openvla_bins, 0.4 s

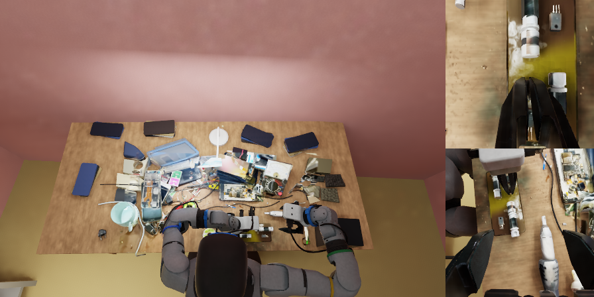R 215 255 945, -65 25 72, 14 -89 44, 69. L 101 319 1039, 54 35 77, 2 90 -43, 4. Camera 1092, 1 -43 -90

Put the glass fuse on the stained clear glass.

128 128 128 128 128 128 218 128 129 128 128 129 126 59
